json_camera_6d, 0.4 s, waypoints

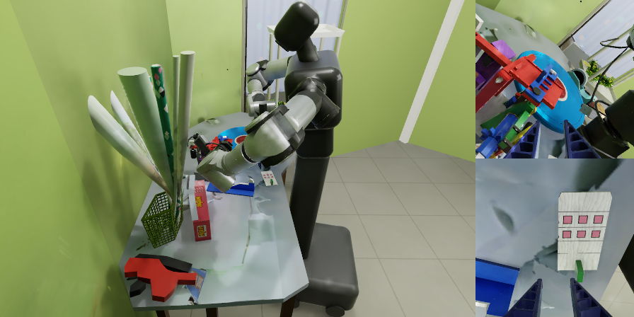R 124 40 1370, 4 91 42, 98 -12 16, 28. L -70 -48 1185, -2 -38 92, 69 -67 -26, 23. Camera 886, 0 -82 -57
{"right": {"position": [0.124, 0.040, 1.370], "rotation": [-0.192, -0.406, 0.894, 0.980, -0.120, 0.156], "gripper": 0.028}, "left": {"position": [-0.070, -0.048, 1.185], "rotation": [-0.721, -0.635, -0.276, 0.693, -0.672, -0.262], "gripper": 0.023}}

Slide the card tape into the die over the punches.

{"right": {"position": [0.164, 0.071, 1.360], "rotation": [-0.167, -0.330, 0.929, 0.985, -0.102, 0.141], "gripper": 0.029}, "left": {"position": [-0.070, -0.047, 1.185], "rotation": [-0.721, -0.637, -0.274, 0.693, -0.672, -0.261], "gripper": 0.024}}
